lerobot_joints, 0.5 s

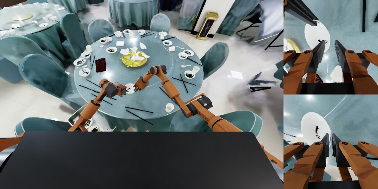R joints 149 -102 -117 -40 33 78 53, 562 51 106, 17 39 -90, -41 -80 -43, 7. L joints -102 -97 132 -104 4 91 75, 529 137 120, 41 -20 -89, -79 40 -46, 27. Torso joints 27. Base. Camera 58 -1 823, 54 -1 -84, 0 -100 1
{"right_j1.pos": 149.5, "right_j2.pos": -102.2, "right_j3.pos": -116.8, "right_j4.pos": -39.8, "right_j5.pos": 33.4, "right_j6.pos": 78.4, "right_j7.pos": 53.1, "right_grip.pos": 9, "left_j1.pos": -102.5, "left_j2.pos": -97.0, "left_j3.pos": 132.1, "left_j4.pos": -103.8, "left_j5.pos": 4.4, "left_j6.pos": 91.4, "left_j7.pos": 74.5, "left_grip.pos": 37, "t1.pos": 27.0, "forward.pos": 0.0, "left.pos": 0.0, "turn_left.pos": 0.0}

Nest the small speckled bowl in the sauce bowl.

{"right_j1.pos": 149.5, "right_j2.pos": -102.2, "right_j3.pos": -116.8, "right_j4.pos": -39.8, "right_j5.pos": 33.4, "right_j6.pos": 78.4, "right_j7.pos": 53.1, "right_grip.pos": 0, "left_j1.pos": -102.9, "left_j2.pos": -96.0, "left_j3.pos": 133.1, "left_j4.pos": -101.2, "left_j5.pos": 3.4, "left_j6.pos": 88.5, "left_j7.pos": 72.9, "left_grip.pos": 38, "t1.pos": 27.0, "forward.pos": 0.0, "left.pos": 0.0, "turn_left.pos": 0.0}
